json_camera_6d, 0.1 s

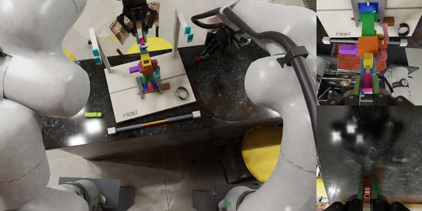R 216 -232 1025, -46 44 77, 33 89 -31, 7. L -58 -228 762, 14 82 56, 97 -23 11, 14. Camera 917, -1 -32 -95
{"right": {"position": [0.216, -0.232, 1.025], "rotation": [0.823, -0.112, 0.556, 0.330, 0.892, -0.309], "gripper": 0.007}, "left": {"position": [-0.058, -0.228, 0.762], "rotation": [-0.217, -0.523, 0.824, 0.967, -0.233, 0.107], "gripper": 0.014}}

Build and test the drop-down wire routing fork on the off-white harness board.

{"right": {"position": [0.216, -0.232, 1.024], "rotation": [0.823, -0.111, 0.556, 0.330, 0.891, -0.311], "gripper": 0.000}, "left": {"position": [-0.058, -0.224, 0.771], "rotation": [-0.206, -0.526, 0.825, 0.970, -0.220, 0.102], "gripper": 0.000}}
